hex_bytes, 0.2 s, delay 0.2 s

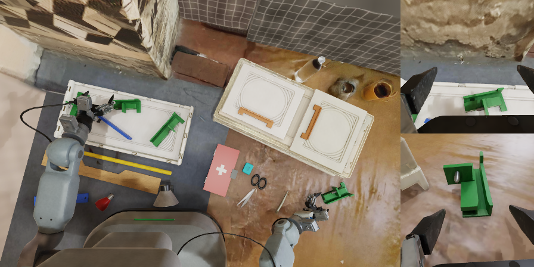R 576 1103 -230, 80 50 33, 37 1 -93, 85. L -418 884 244, 10 57 82, 99 3 -14, 101. Camera 1137, -2 100 9, 100 2 0

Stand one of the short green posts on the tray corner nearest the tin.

80A80684E8008008002A6800800800800800800000
